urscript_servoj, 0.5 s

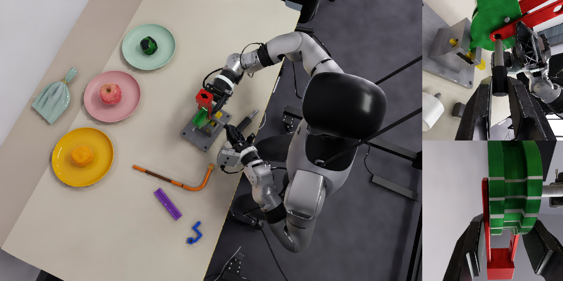R joints -68 -52 88 22 -92 36 -54, 308 -13 141, 14 99 -2, -99 14 0, 35. L joints 8 25 -23 -47 -84 18 28, 223 7 112, 77 -60 -23, -9 -45 89, 15. Camera 153 304 972, 12 -27 -96, -91 -40 0
servoj([-1.1930, -0.9025, 1.5444, 0.3793, -1.6011, 0.6197, -0.9359]) # right
rq_move(144) # right
servoj([0.1410, 0.4435, -0.4037, -0.8226, -1.4723, 0.3081, 0.4965]) # left
rq_move(209) # left

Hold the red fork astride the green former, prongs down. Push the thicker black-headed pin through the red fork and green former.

rq_move(255) # right
servoj([0.1061, 0.4371, -0.4038, -0.8040, -1.4796, 0.3063, 0.5158]) # left
rq_move(255) # left
